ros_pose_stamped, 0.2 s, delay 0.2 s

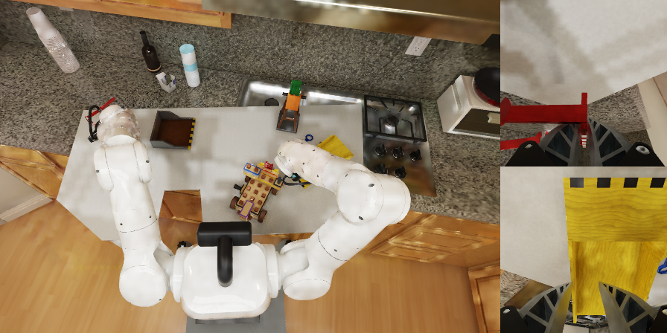R 399 -344 128, 29 -49 -82, 86 51 0, 28. L 578 517 140, 41 58 -71, -76 64 9, 5. Camera -117 -39 1085, 48 -3 -88, -3 -100 2
right_pose: {position: {x: 0.3986, y: -0.3441, z: 0.1285}, orientation: {x: 0.472, y: 0.829, z: -0.147, w: 0.260}}
right_gripper: {position: 0.0284}
left_pose: {position: {x: 0.5780, y: 0.5172, z: 0.1403}, orientation: {x: -0.375, y: 0.844, z: 0.197, w: 0.327}}
left_gripper: {position: 0.0046}

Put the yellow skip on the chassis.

right_pose: {position: {x: 0.3862, y: -0.3462, z: 0.1037}, orientation: {x: 0.472, y: 0.830, z: -0.150, w: 0.256}}
right_gripper: {position: 0.0292}
left_pose: {position: {x: 0.5794, y: 0.5167, z: 0.1434}, orientation: {x: -0.375, y: 0.843, z: 0.198, w: 0.330}}
left_gripper: {position: 0.0000}
